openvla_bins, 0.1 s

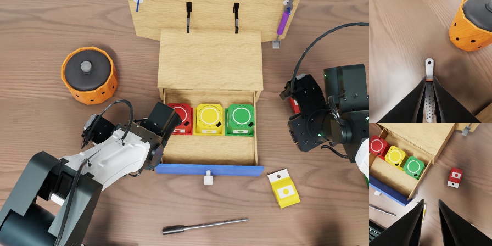R 233 2 808, -20 -2 98, 88 -45 17, 27. L -171 52 901, -55 -4 84, 49 -83 28, 13. Camera 915, -2 -35 -94

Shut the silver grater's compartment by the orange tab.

128 128 128 128 128 128 73 128 128 128 128 128 128 0
